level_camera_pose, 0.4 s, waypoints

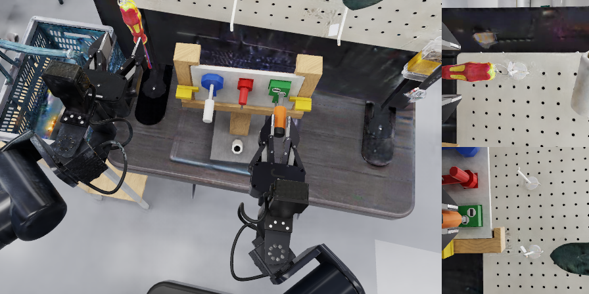R 97 562 233, 12 3 99, 99 3 -12, 20. L -163 520 365, 20 6 98, 98 -3 -20, 51. Camera 857, 0 94 33, 100 0 0
R524641308512503599599503488020 L459630341520506598598497480051

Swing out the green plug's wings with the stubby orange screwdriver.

R524640307512502599599503488007
